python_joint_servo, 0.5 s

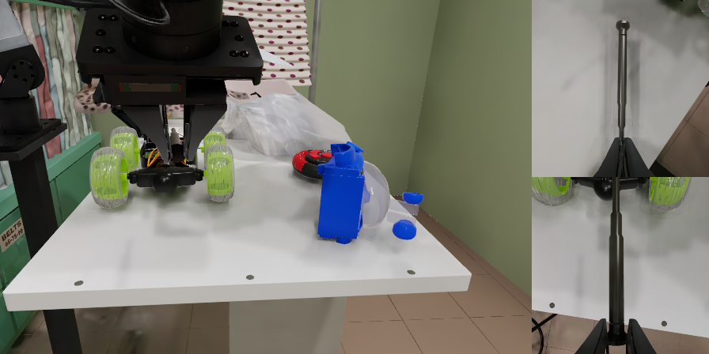R joints -5 103 78 -72 -26 -103, 306 -182 115, -6 45 -89, 99 11 -1, 14. L joints 25 75 25 -32 39 76, 208 213 31, 36 -52 -78, -80 -60 3, 2. Camera 332 -467 195, 14 92 -36, 99 -14 3
right.servo_j([-0.085, 1.796, 1.359, -1.249, -0.460, -1.793])
right.gripper.move(0.014)
left.servo_j([0.444, 1.305, 0.430, -0.566, 0.672, 1.320])
left.gripper.move(0.002)

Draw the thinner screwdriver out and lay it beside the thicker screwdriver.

right.gripper.move(0.000)
left.servo_j([0.595, 1.212, 0.362, -0.455, 0.662, 1.143])
left.gripper.move(0.000)
